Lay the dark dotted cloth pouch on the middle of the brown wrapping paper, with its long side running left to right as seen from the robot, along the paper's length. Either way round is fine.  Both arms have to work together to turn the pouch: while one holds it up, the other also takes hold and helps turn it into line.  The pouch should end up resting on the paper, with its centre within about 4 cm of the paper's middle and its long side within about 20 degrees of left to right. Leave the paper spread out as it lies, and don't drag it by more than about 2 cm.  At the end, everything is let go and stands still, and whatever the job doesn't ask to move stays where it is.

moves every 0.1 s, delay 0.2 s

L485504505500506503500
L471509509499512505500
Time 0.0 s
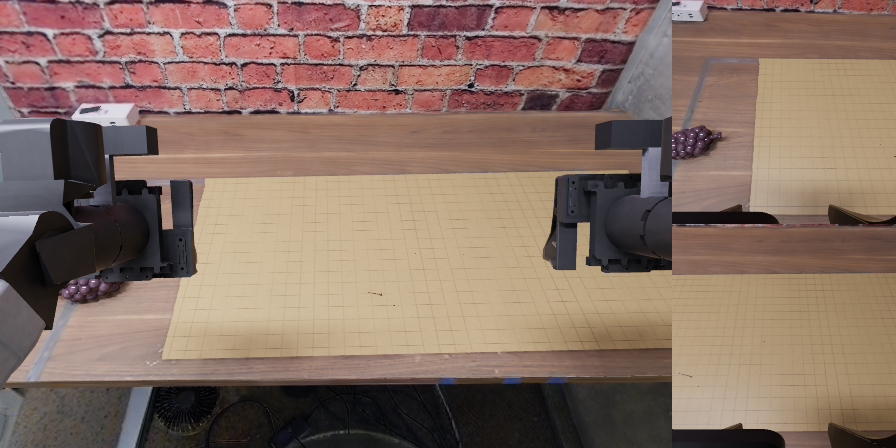C546 R575605338499567574600500501075 L448603336499565576600498503075

L453515515498520508500
L446521520497527511500
L447524522498533512500
L450524522499536512500
L452524521499538512500
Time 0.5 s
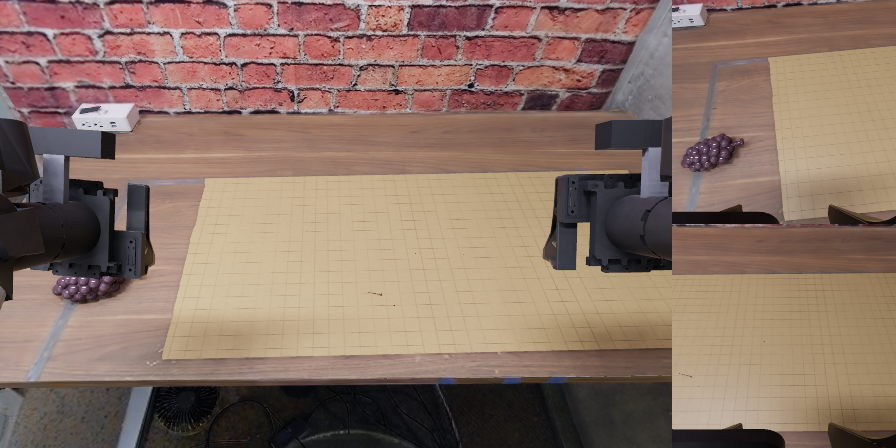C546 R575605338499567574600500501075 L428608341506567574599505488075

L452525519498538512500
L453530516497538512500
L454534513497537511500
L455538510496536510500
L456541509495535510500
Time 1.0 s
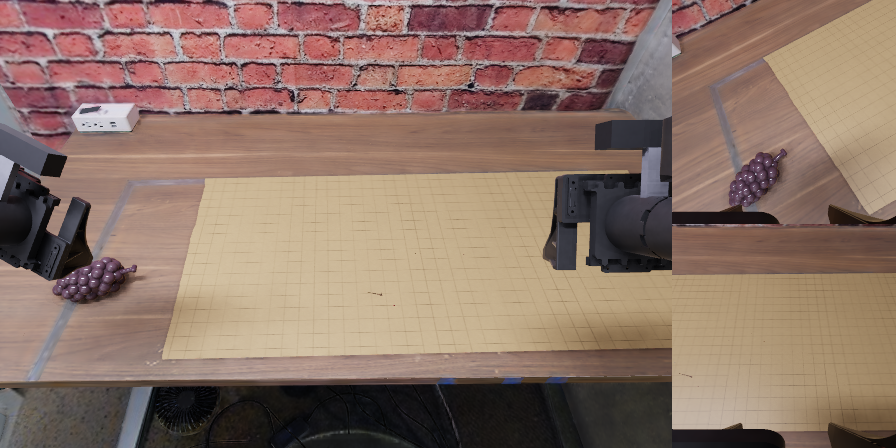C546 R575605338499567574600500501075 L404615352522570568585520451075

L460544507495534509500
L464546504495533508500
L476545499494529506500
L484542495494524504500
L497530491494517501500
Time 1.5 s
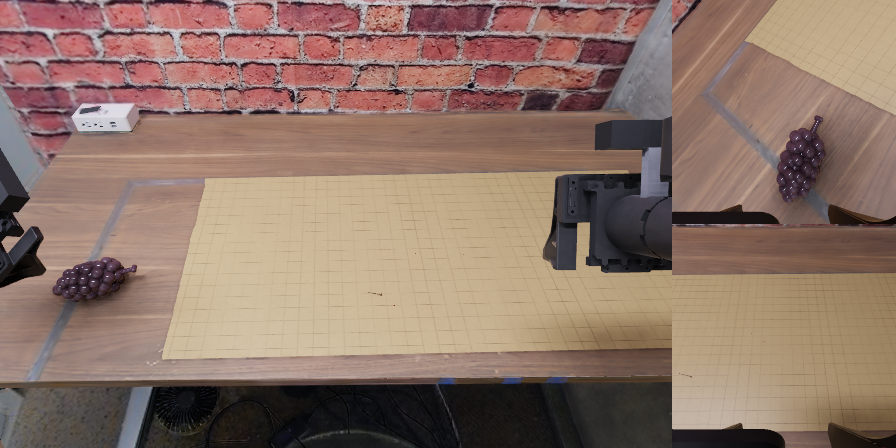C546 R575605338499567574600500501075 L382628360534575556557531424075

L504520491495511499500
L505513490496506498500
L504512491496503497500
L503512493496502497500
L502511493497501497500
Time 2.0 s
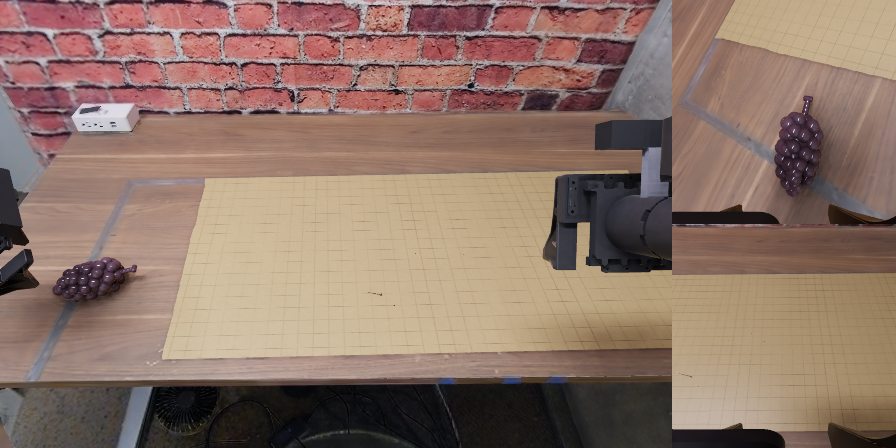C546 R575605338499567574600500501075 L381633359539577550545531416075

L501511495497500497500
L500510496498500498500
L501509497
L501506499
L502504499
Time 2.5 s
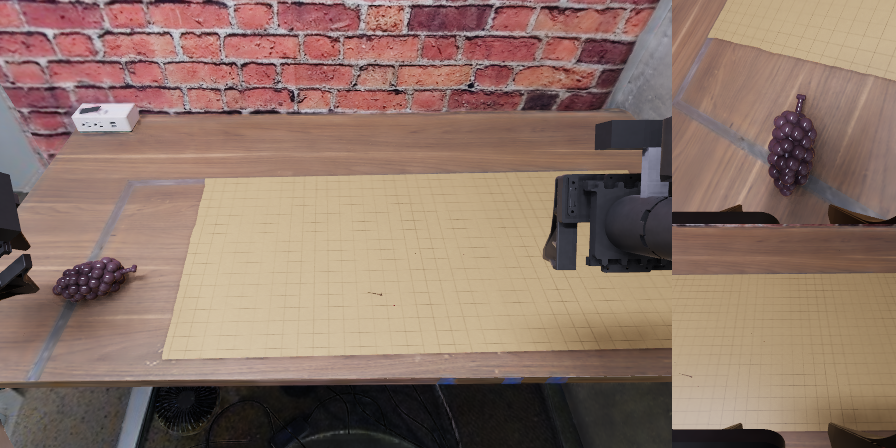C546 R575605338499567574600500501075 L381635358541578548545529415075

L501502500
L501502500
hold
hold
hold
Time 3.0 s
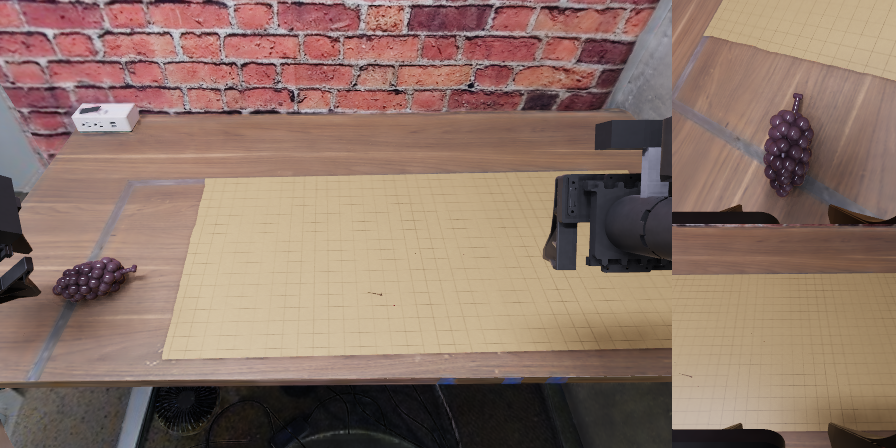C546 R575605338499567574600500501075 L382636357541578547545528415075

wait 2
L501510505500504501500
L501520510499508502500
L504531515499511503500
L506536518499512503500
L511530519500510504500
L511524522502507505500
L509518521503504506500
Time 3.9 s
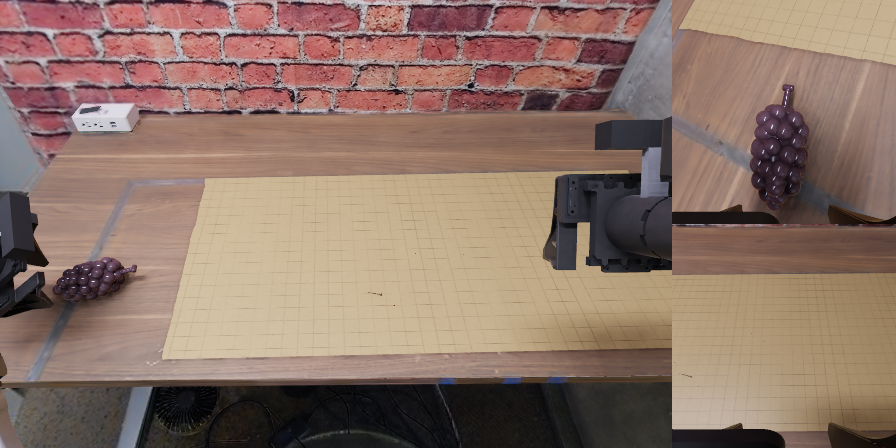C546 R575605338499567574600500501075 L383649360547578541538524411075

L507518518502502505500
L504513516502501505500
L502508515502500505500
L500505511501500504500
L500503507500499503500
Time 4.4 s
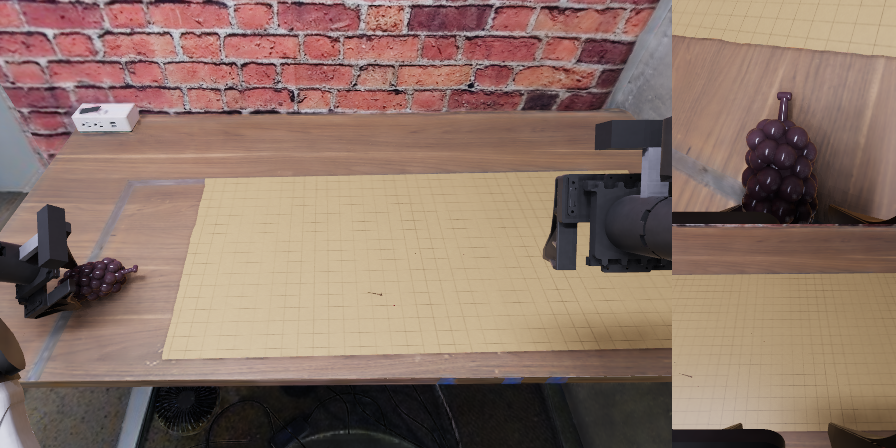C546 R575605338499567574600500501075 L387656365547578541533527410075

L499501504
L499501503
L500501502
L500500502
L501500502
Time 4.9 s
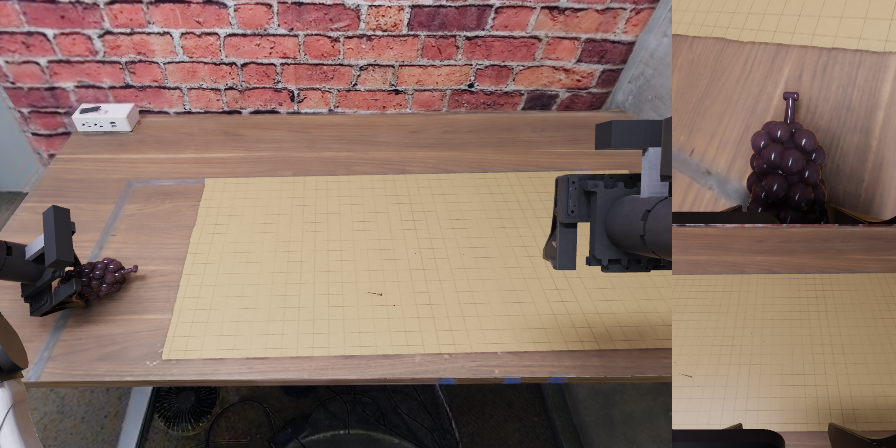C546 R575605338499567574600500501075 L387657367546578542534528410075

L501500502
L501500502500501502460
L501499502500501502460
L501499501500501501460
L500499499500501500460
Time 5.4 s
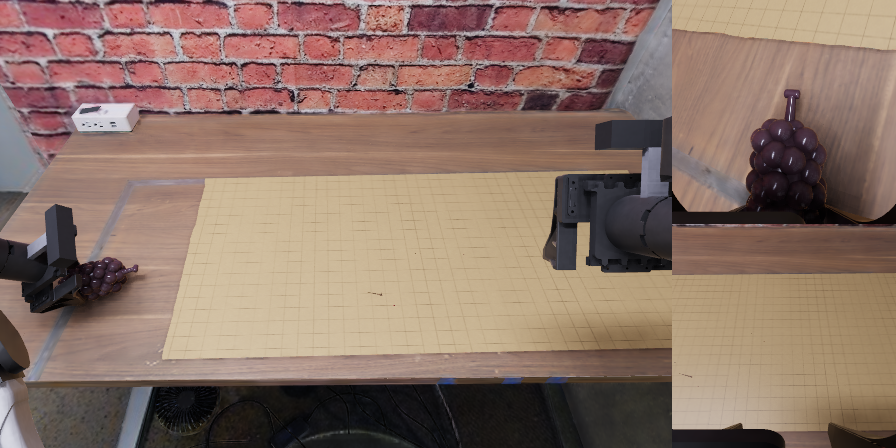C546 R575605338499567574600500501075 L387658367545579541534528410061

L500499499500500500460
L500499499500500500460
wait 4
R492502503496502503500 L503486498
R485504506491504506500 L507473496
R478507508486507509500 L523459490
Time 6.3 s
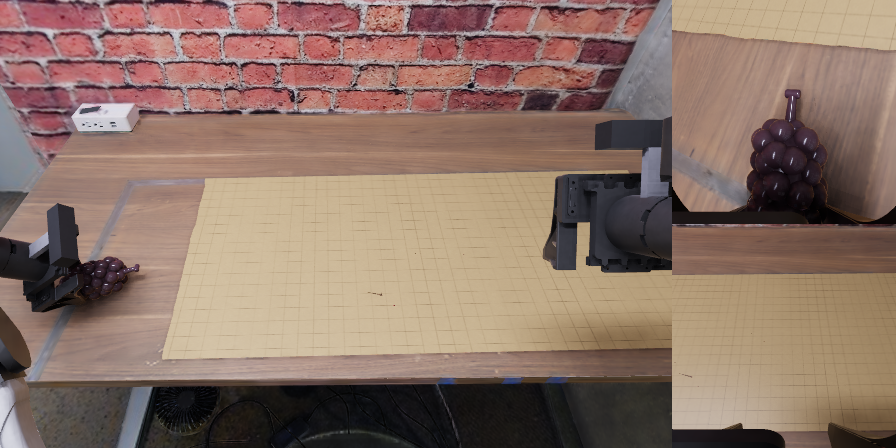C546 R575604338499567574600500501075 L387658367545579541534528410061

R474514506482508511500 L538445485500498500490
R474520500478510512500 L556441482502494500490
R475521497477511512500 L563443484505490502490
R475520496477511512500 L565457487506487502490
R474519496477511512500 L563469490506485502490
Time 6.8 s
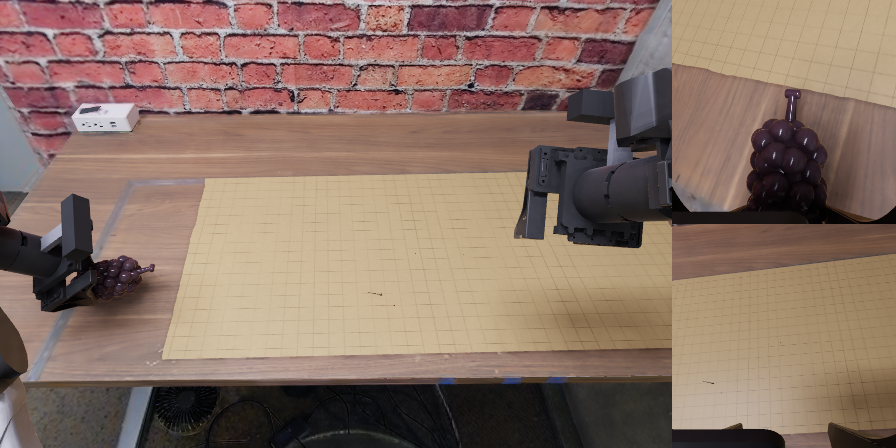C546 R564605346495578563599513492075 L408644357544582537535522409061

R473519495477511512500 L561478494507483501490
R471519495477510513500 L561481495507482501490
R470519494476510513500 L562482497507482500490
R470519494476510513500 L563481499507481500490
R470519494476510513500 L564483500507480499490
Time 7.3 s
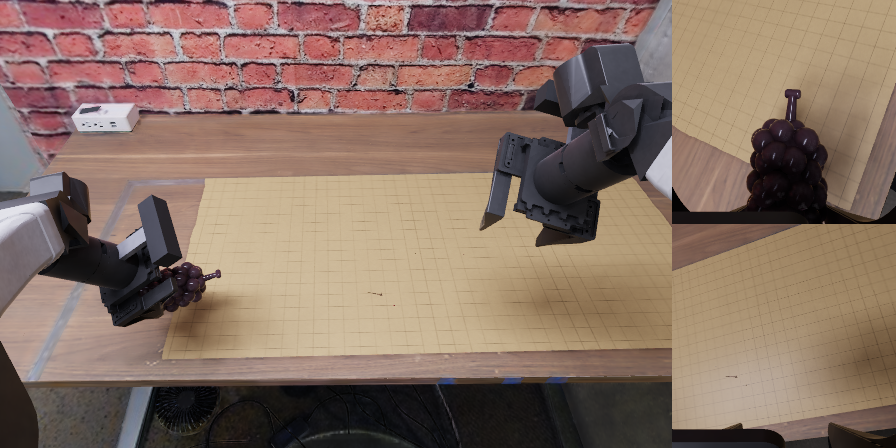C546 R556608349490587548595523478075 L436641348538583540543523413061

R469519492476509514500 L565486498506480499490
R469519492476509514500 L566488498506479498490
R469518492476509514500 L566489499506479498490
R469518492476509513500 L567490500505478497490
R468518492476509513500 L567491501505478496490
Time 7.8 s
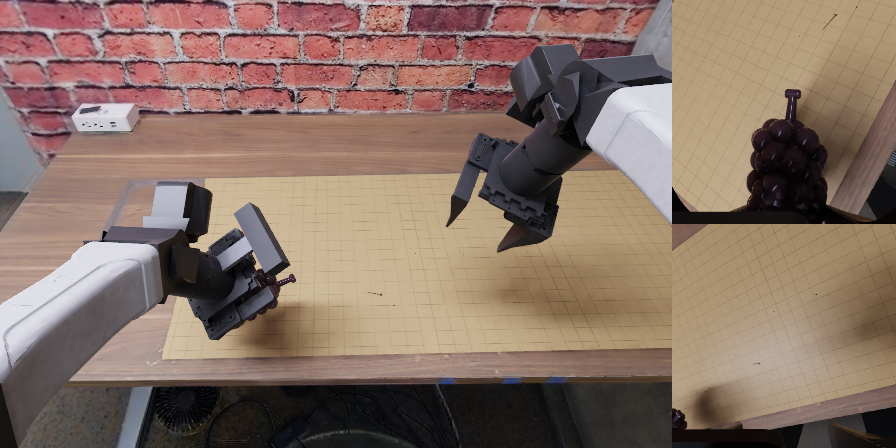C546 R545613352481593531588531463075 L467640343529584546552527419061

R469519492476509513500 L568493502505478496490
R469519492476509513500 L569495505504478496490
R470520491476509513500 L567494510504478496490
R470521491476509513500 L563492512505479495490
R472521490477509513500 L549492511504481496490
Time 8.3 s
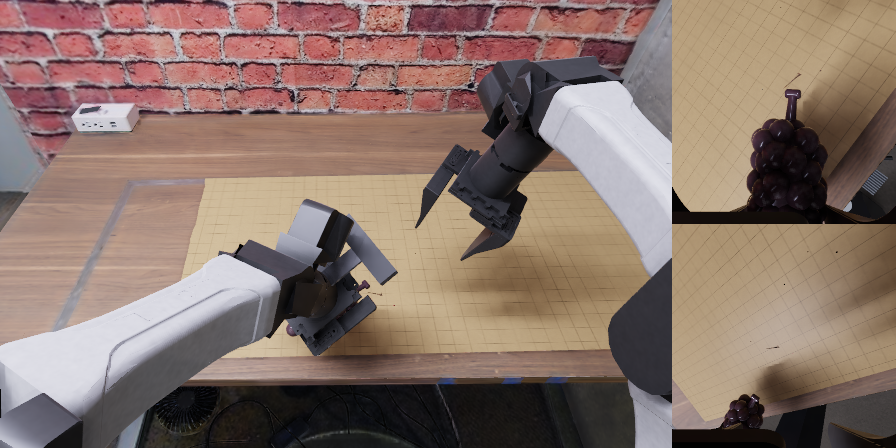C546 R535618354469594514578534448075 L497641339520584551563529428061

R474520490478508512500 L537494508502484497490
R482513491484506509500 L518496505500488498490
R488508492488504506500 L506497504500491498490
R492504493492502503500 L499497503500494498490
R494504493493502502500 L500496504500496498490
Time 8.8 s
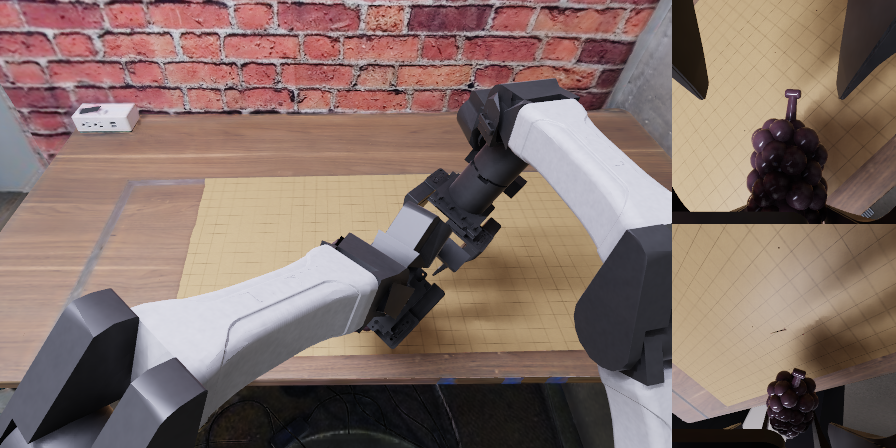C546 R528624354458591500570532436075 L512641341514581557572531438061

R495505494494501501500 L501496504499497498490
R496506494494501501500 L501497503499497498490
R496506495495500501500 L502496504
R498505496496500500500 L502498503
R499504498 L501499502
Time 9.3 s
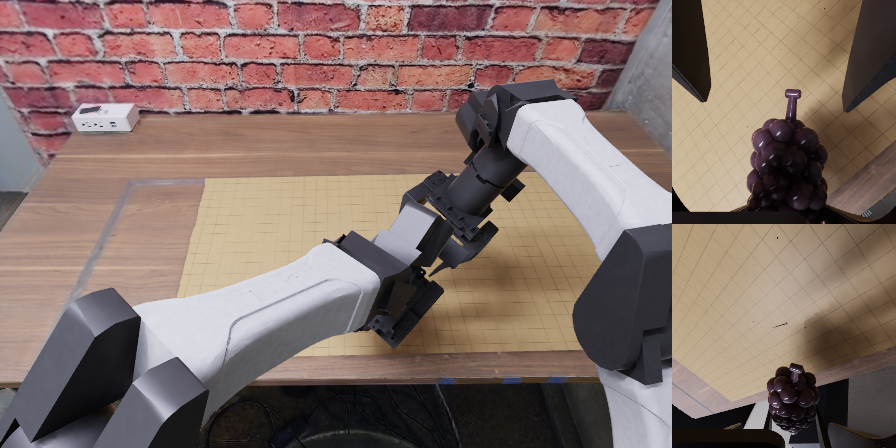C546 R527624353457590498568531434075 L512640341512581557574531441061

hold
hold
hold
hold
hold
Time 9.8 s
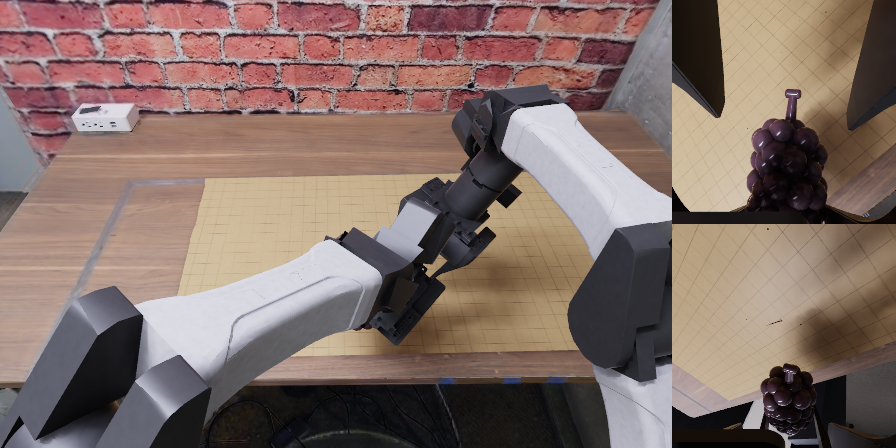C546 R527625352457590495568529433075 L512640341512581557575530441061

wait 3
R498507498
R495515496
R492523495
R489522496
R488515502506500501500
R488511505508500502500
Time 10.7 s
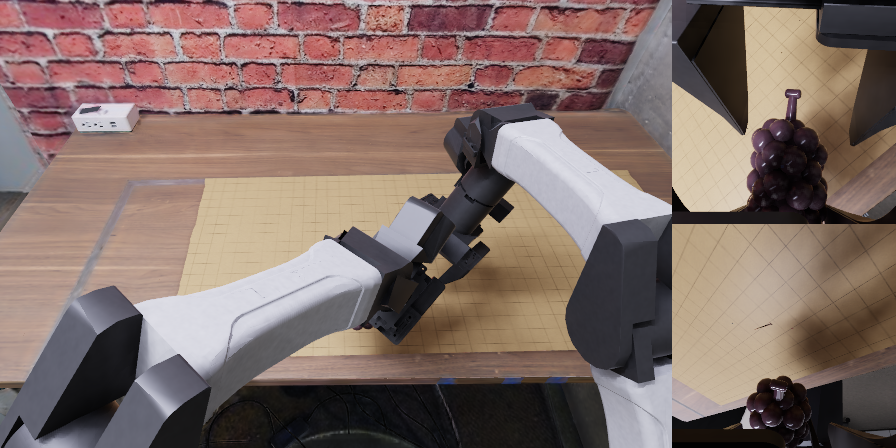C546 R525634349458590489569524432075 L512640341513581557575530441061

R490508505507500501500
R491507504506501501500 L501499501
R495501505506501501500 L501499501
R498498504505501501500 L501499501
R500493504505501501500
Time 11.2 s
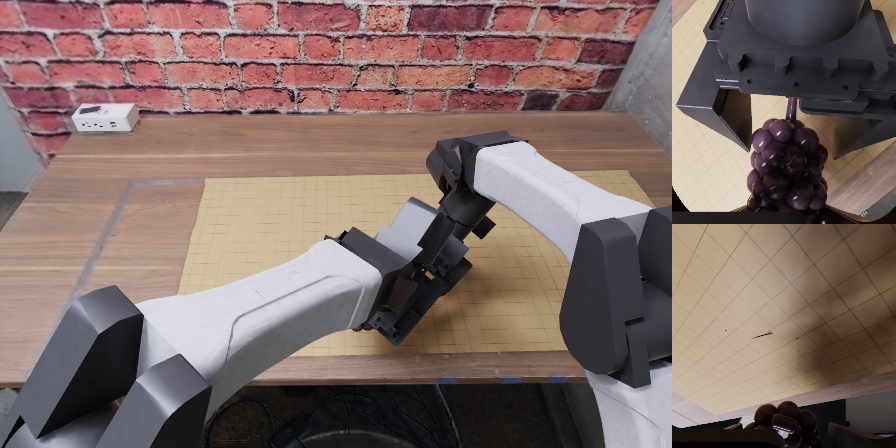C546 R521641349457590491569527433075 L512640341513582556575529440061

R501493502504501500500
R501492501503501500500
R502492500503501500500
R502493500503500500460
R502494500503500500460
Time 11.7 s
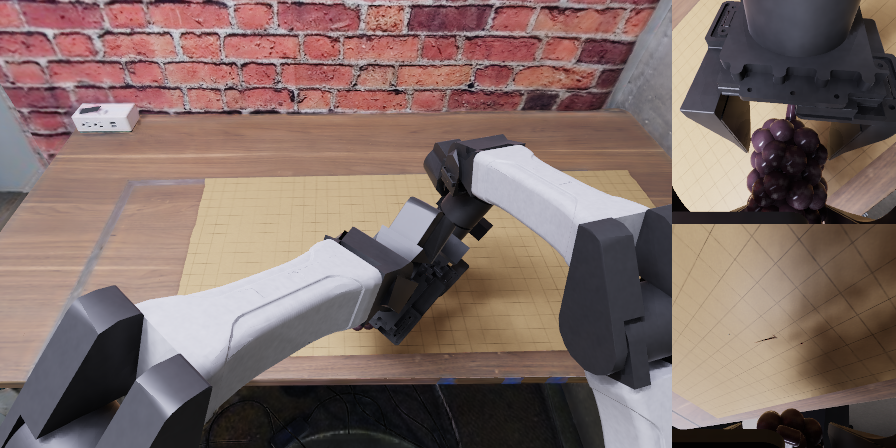C546 R520641350457590493569528433075 L512640341513581557575530441061

R501497501502500500460
R501498500501500500460
R501498500500499500460
R501498499500499500460
R501498499
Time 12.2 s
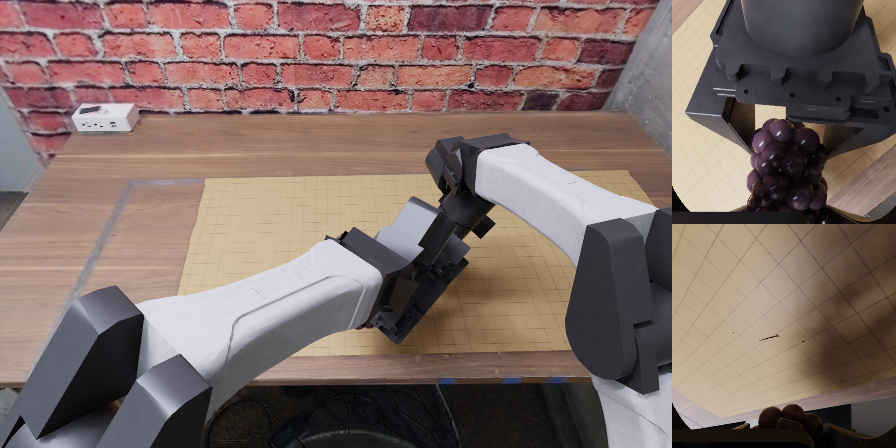C546 R520640350457590495568529433062 L513640342513581557575530441061

R500498499
R500498499
R500498499
R501498500
R500498499
R500498499
L498500499
L498501499
L498501499
L498501499
L498501499
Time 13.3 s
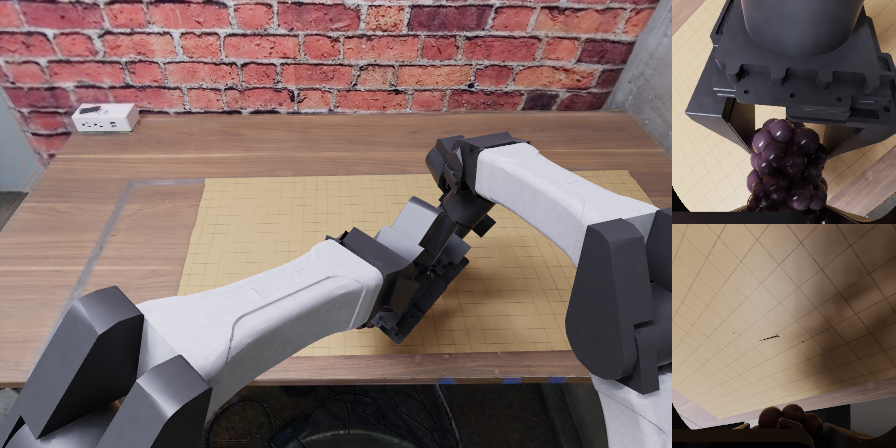C546 R521640350458590496569529433062 L513639342513581558575530441061

L498501498
R505499506500505501490 L502501506499506501490
R510500511500511501490 L506501513499512501490
R515499518500518501490 L512501524499519501490
R522501525500524501490 L518502533500525500490
R526503529500528500490 L522505538500530500490
R526504532500530500490 L523506541500532500490
R527504533500532500490 L524506543500533499490
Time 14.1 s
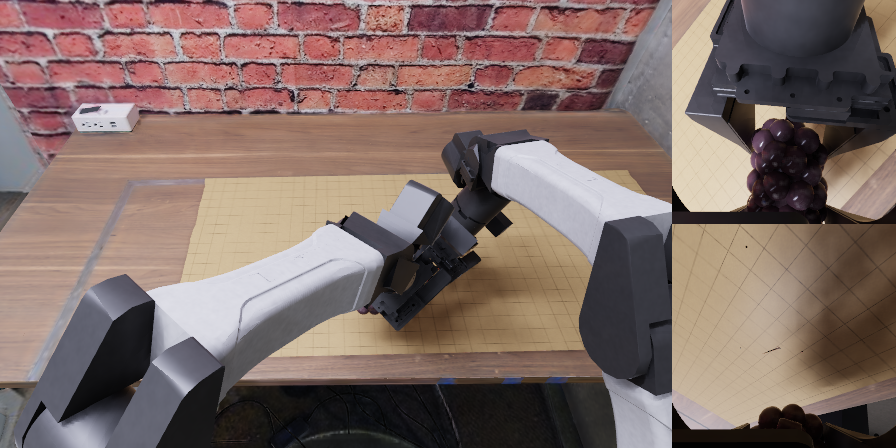C546 R526638356457590503555529422062 L517638349523581554563530428061

R526503533500533500490 L525506544500534499490
R524503531500532500490 L524506541500533499490
R521503530500530500490 L522506539500532499490
R518503527500527500490 L518506533499528499490
R514504523500524500490 L516507528499525500490
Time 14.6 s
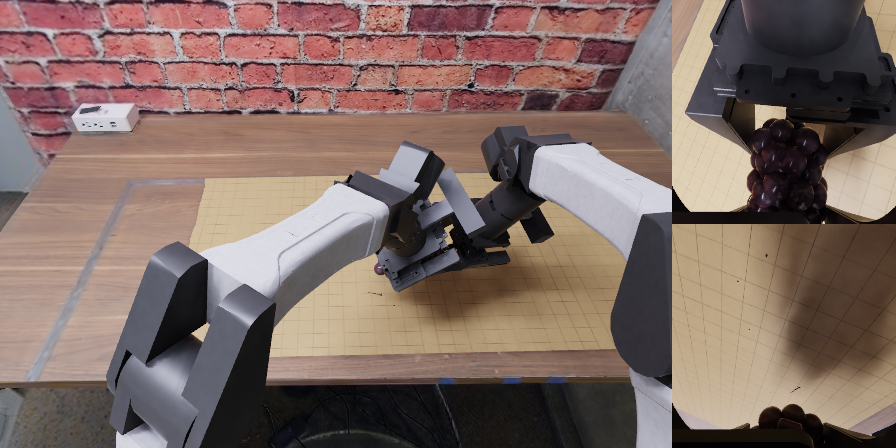C546 R539639369463590521518529406062 L528638367544581539528529408061

R508504514500516500490 L510507517499517500490
R503505507500510500490 L506508507499510499490
R499505502500505501490 L502508501499506499514
R499505502500504501490 L502508501499504500514
R499505503500504500490 L502508501499504500514
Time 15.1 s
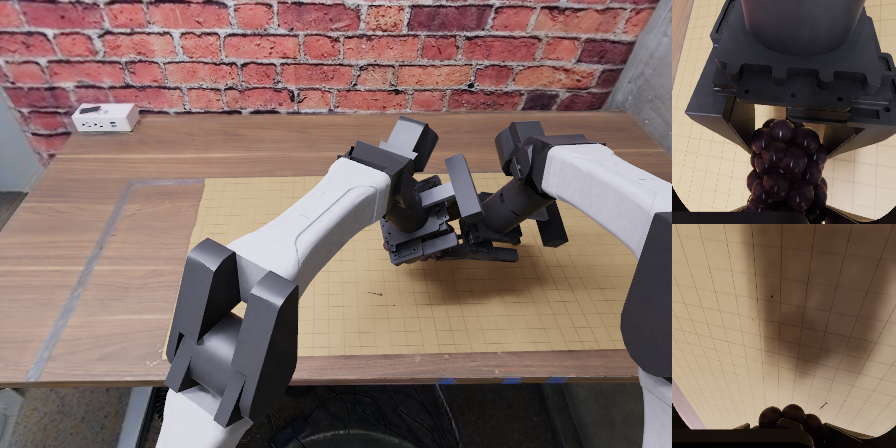C546 R542638373466591526505529404062 L530638372549581532515529405061

R499506503500504500490 L502507502500503499500
R499507503500503500490 L504505502500503499500
R500506503 L504501502
R501504503 L504501502
R501502503 L503499502
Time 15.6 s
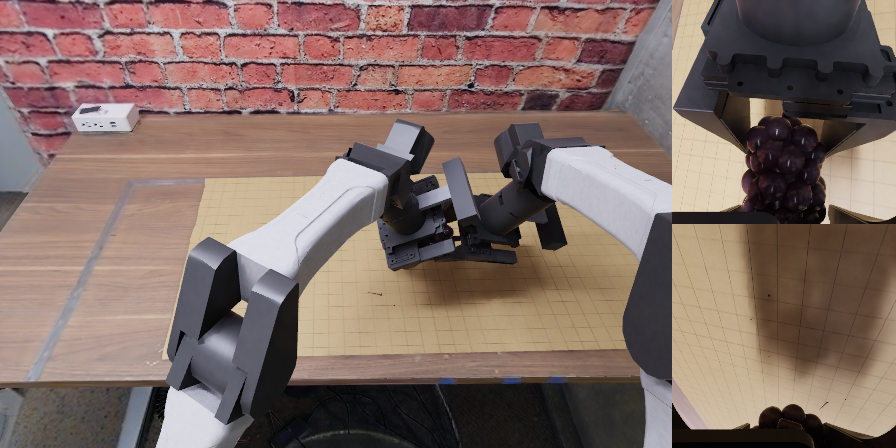C546 R542639373466590526503529404062 L530641372550582529512527404074

R501503501 L503497502
R501502501 L503496502
R501502501 L502497502
R501502500 L502498501
R500503499
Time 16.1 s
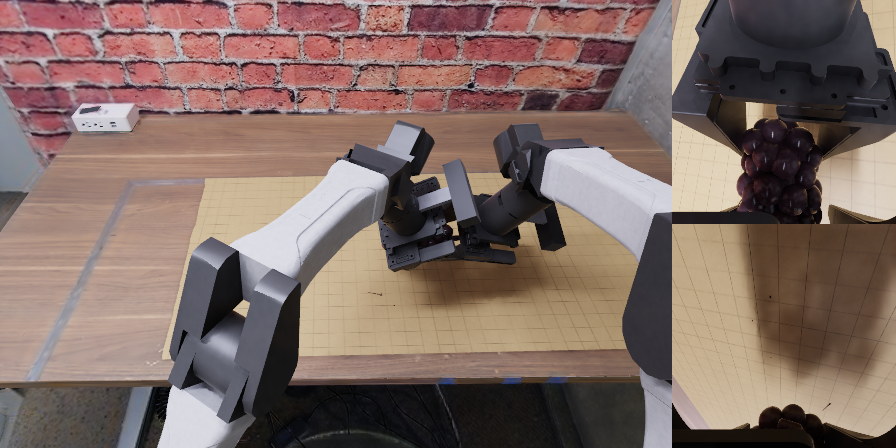C546 R542639374467590528502530405062 L530640373550581529511528405074

R500502499
R500502499
R500502499
R500502499
R500502499
R500502498
R502502499 L494493496
R504502499 L489485493
R513502502 L480473487
R522503505 L470459481
R527505517 L462447477
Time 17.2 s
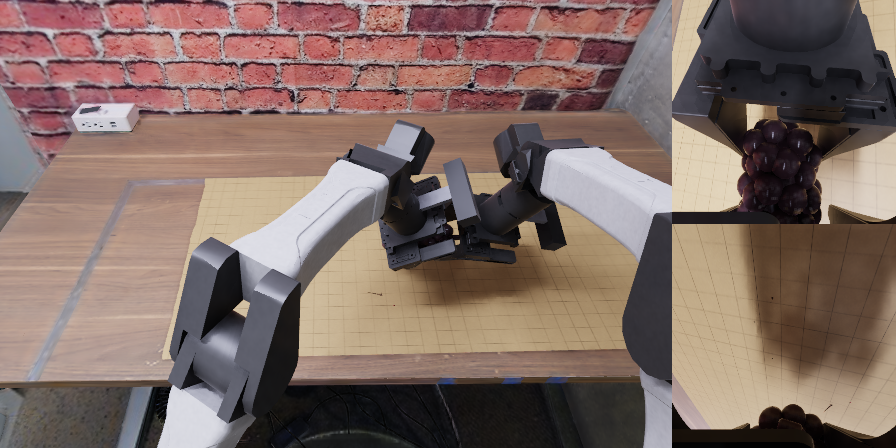C546 R542639374467590527502530405062 L530641372550582529511527404074

R531508528 L458441476
R525517535 L462450478
R517525534 L467464477
R508531526497498502490 L478483481
R505534519496498502490 L486495483497502502500
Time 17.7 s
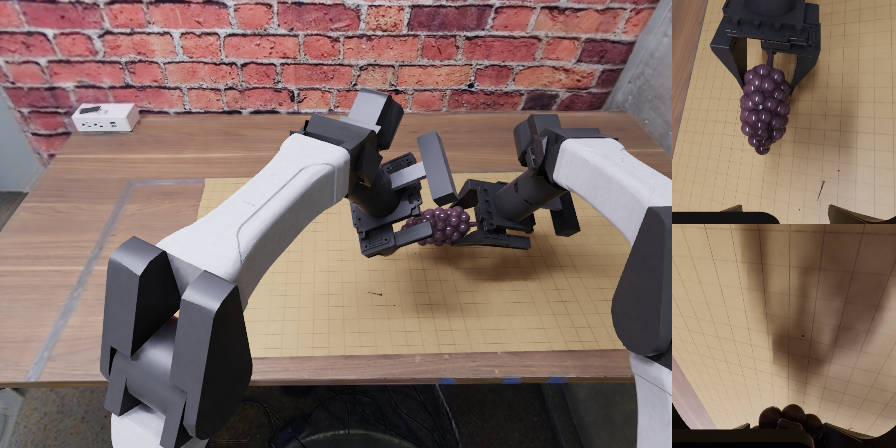C546 R553642386469590530501532405062 L517623367551579533514530406074

R502532509496498502490 L491498487497502502500
R501527506498498502490 L492496488
R501520502 L493494490
R501515503 L493493491
R501512503 L494493492
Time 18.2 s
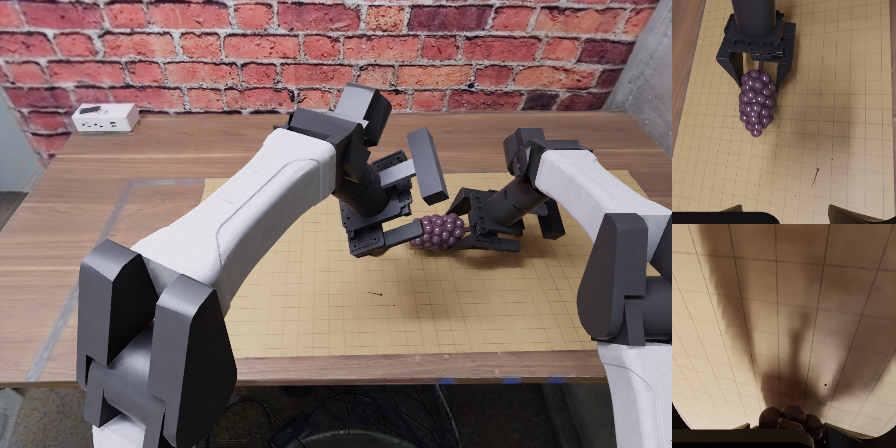C546 R553653391468591526502529404062 L515623365551581530512528405074

R502511502 L495492495
R502510501 L497494498
R502510500 L499498500
R502510500
R502510500 L500502500
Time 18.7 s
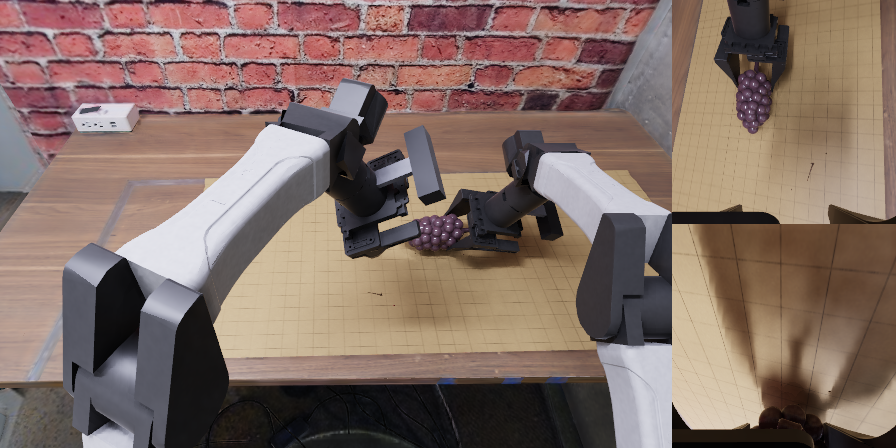C546 R553654392468591528502530405062 L514621363551581530511528405074

R502509499 L500502500
R502507499 L500502500
R501503499 L500502500
hold
hold
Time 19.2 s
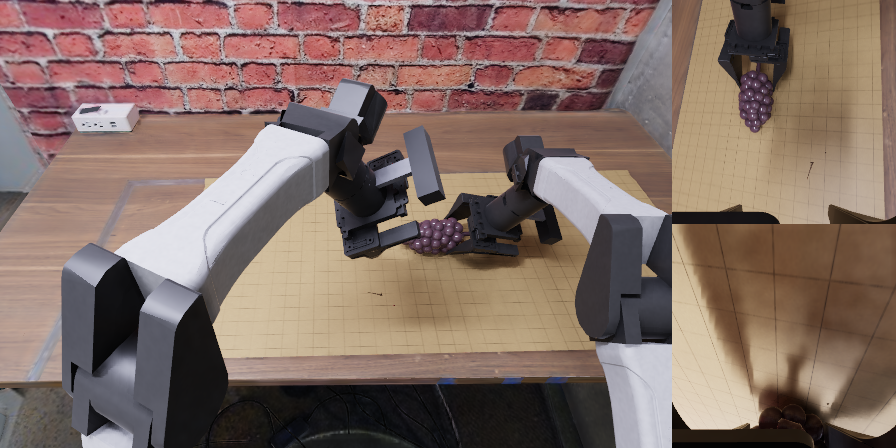C546 R554657392467590527502529404062 L514621363551581529511528405074

hold
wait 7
R500498500500501500514
R500498500500501500513
R500498500500501500513
hold
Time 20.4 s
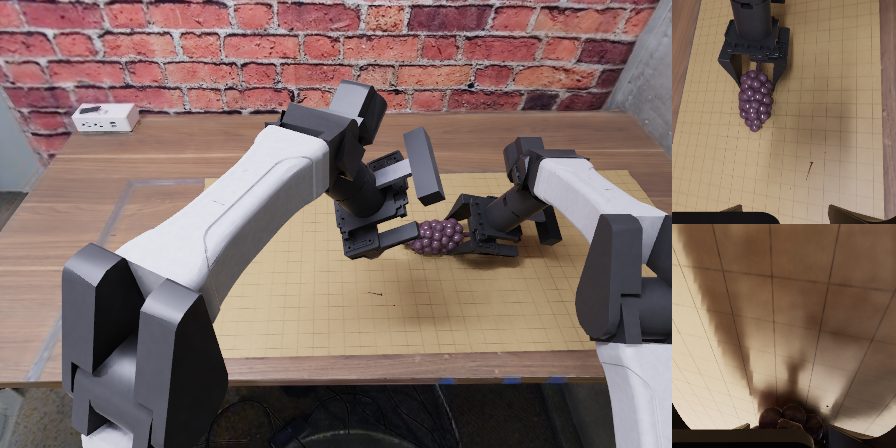C546 R553657392466590528502530405072 L514621363551581529511527404074

R502500497
R502500497
R501500497
R502497496
R504493496
R506486494
R507480493
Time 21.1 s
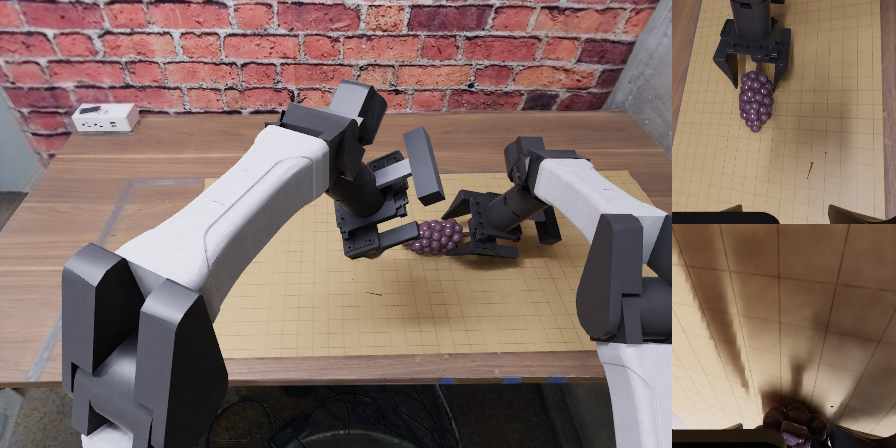C546 R553656392466590528502530405074 L514621363551581529511528405074

R511467492
R514454493
R516445494504499499500
R516441495505499499500
R512446498506498499500
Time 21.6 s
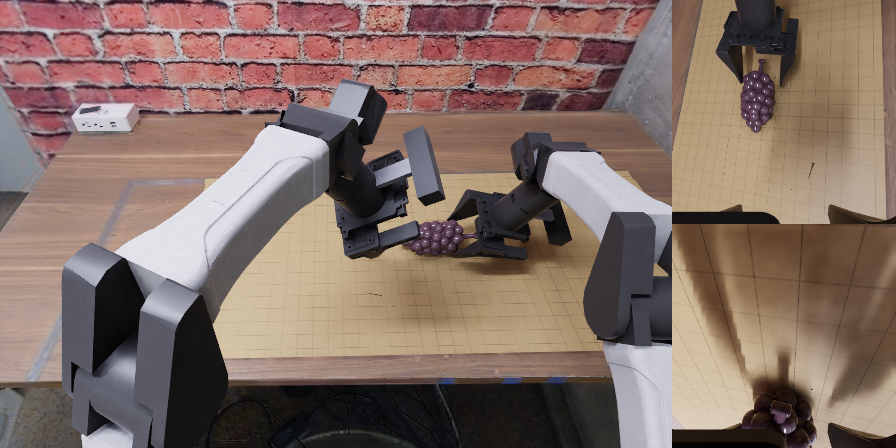C546 R556650387466591523500524403074 L514621363551581529511528405074

R509454497505498500500
R505469498504498500500
R502479499503498500500
R501484501503498500500
R501484504505499500500
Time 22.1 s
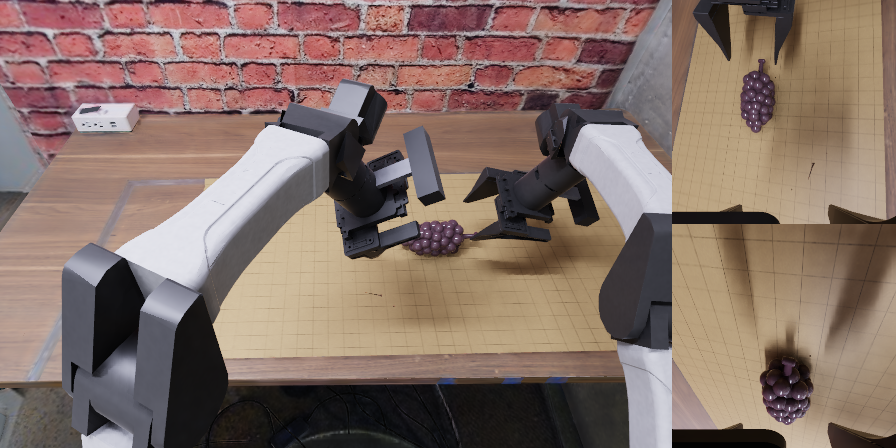C546 R559639386467591523501525403074 L514621363551581529511528405074

R501485506506499500500
R501487507506499500500
R501487506506499500500
R501488506505499500500
R501489506505499500500
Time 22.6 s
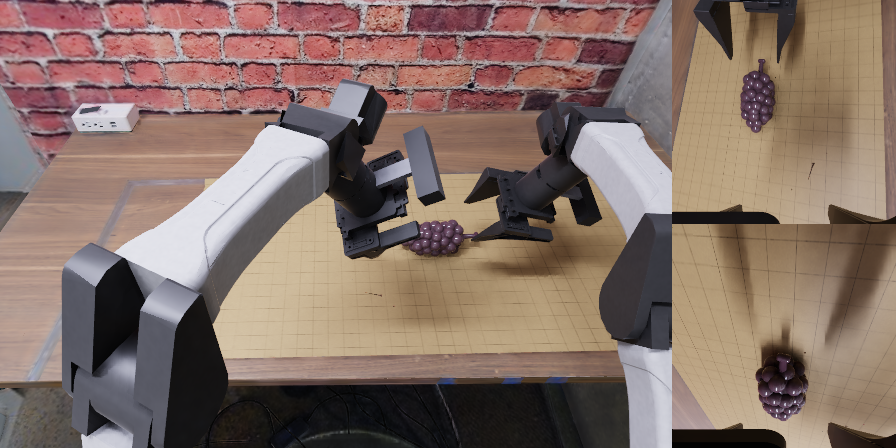C546 R559637385467591524502526403074 L514621363551581529511528405074

R501493505503500501500
R500497503
hold
hold
R499504499
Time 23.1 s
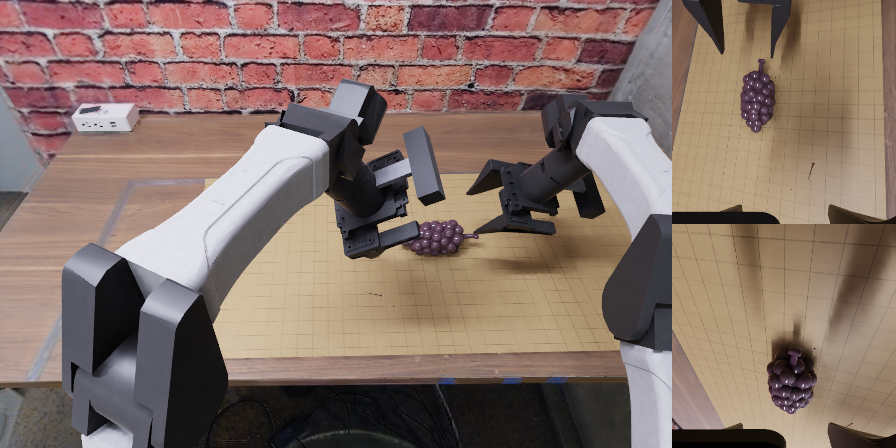C546 R560634387467590528502530405074 L514621363551581529511528405074

R499505498
R499505498
R500505499
R500505499
R500505499
R500505498
R500505498
R500505499
R500505499
R500505499
R500504499
R500504499
R500504499
R500504500
R500503500
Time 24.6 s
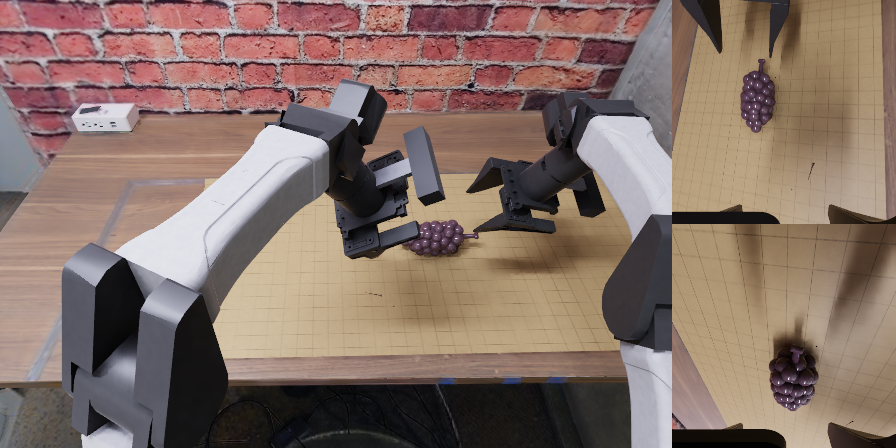C546 R560634387466590527502530404074 L514621363551581529511528405074

hold
hold
hold
hold
hold
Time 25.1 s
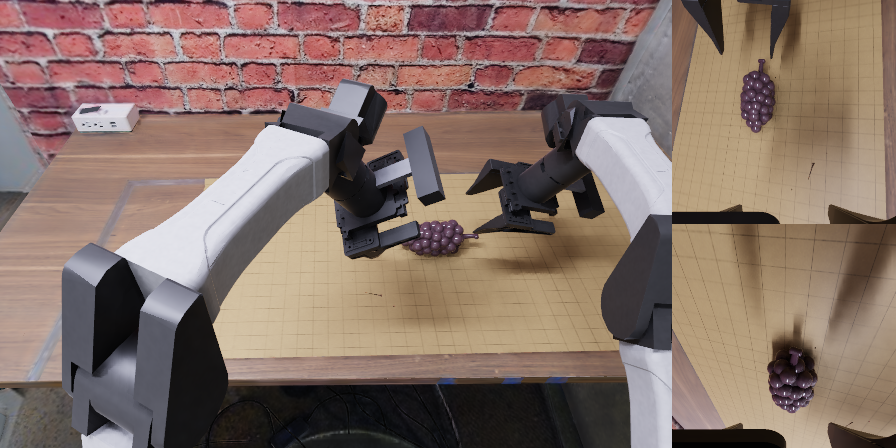C546 R560635387466590527502529404074 L514621363551581529511528405074

done
